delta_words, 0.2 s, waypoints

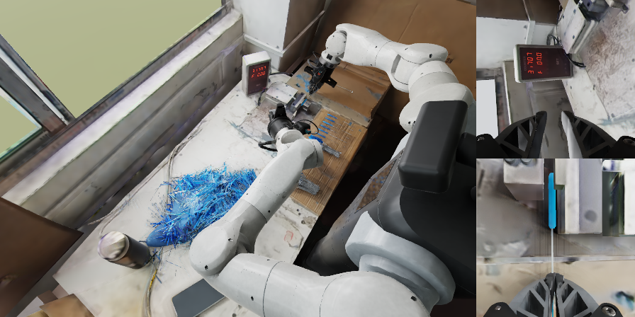R 337 799 807, -18 98 -9, -80 -9 59, 1. L 112 639 542, -18 42 89, 8 91 -41, 15. Camera 833, 0 87 50, 100 0 0

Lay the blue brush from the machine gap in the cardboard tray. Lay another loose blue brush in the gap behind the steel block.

R near 2 tipaway 0 close 1 L right 0 open 1
